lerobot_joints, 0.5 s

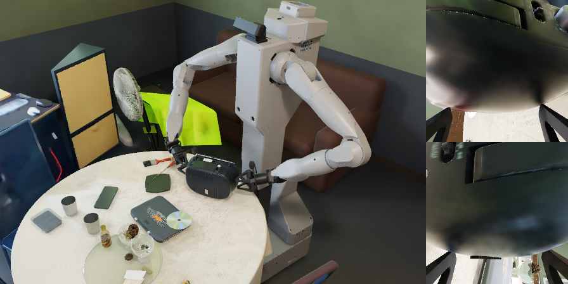R joints -43 -52 90 87 41 34 -21, 468 -62 110, 11 96 -25, 25 21 94, 82. L joints 6 68 -79 -114 -22 16 -44, 305 181 107, 85 -49 -21, -35 -20 -92, 83. Camera 1220 1334 1364, -46 -69 -56, -83 55 0
{"right_j1.pos": -43.2, "right_j2.pos": -51.7, "right_j3.pos": 89.7, "right_j4.pos": 87.4, "right_j5.pos": 41.3, "right_j6.pos": 33.7, "right_j7.pos": -20.7, "right_grip.pos": 91, "left_j1.pos": 6.2, "left_j2.pos": 67.9, "left_j3.pos": -79.4, "left_j4.pos": -113.9, "left_j5.pos": -22.1, "left_j6.pos": 16.5, "left_j7.pos": -44.1, "left_grip.pos": 93}

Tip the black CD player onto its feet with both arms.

{"right_j1.pos": -43.0, "right_j2.pos": -50.8, "right_j3.pos": 90.3, "right_j4.pos": 88.6, "right_j5.pos": 41.8, "right_j6.pos": 34.9, "right_j7.pos": -21.0, "right_grip.pos": 87, "left_j1.pos": 6.5, "left_j2.pos": 66.9, "left_j3.pos": -79.3, "left_j4.pos": -114.2, "left_j5.pos": -23.2, "left_j6.pos": 15.9, "left_j7.pos": -44.9, "left_grip.pos": 88}
